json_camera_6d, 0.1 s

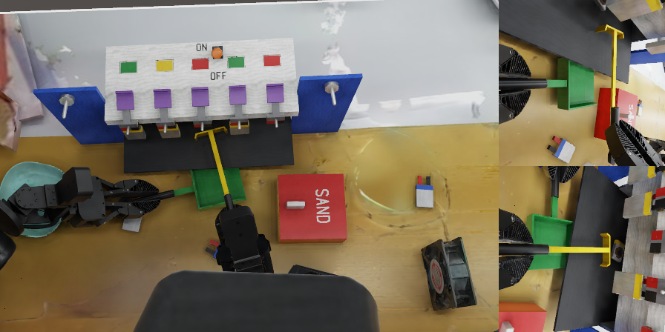R -31 88 1013, -18 -48 86, 97 -25 7, 14. L -189 61 1081, 80 -2 60, 22 94 -27, 14. Camera 1104, 0 -27 -96
{"right": {"position": [-0.031, 0.088, 1.013], "rotation": [-0.186, -0.842, -0.507, 0.965, -0.253, 0.067], "gripper": 0.014}, "left": {"position": [-0.189, 0.061, 1.081], "rotation": [0.559, -0.347, -0.753, 0.224, 0.938, -0.266], "gripper": 0.014}}

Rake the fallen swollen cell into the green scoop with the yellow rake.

{"right": {"position": [-0.034, 0.079, 1.017], "rotation": [-0.184, -0.844, -0.504, 0.966, -0.251, 0.068], "gripper": 0.000}, "left": {"position": [-0.188, 0.062, 1.081], "rotation": [0.559, -0.348, -0.752, 0.225, 0.937, -0.267], "gripper": 0.000}}
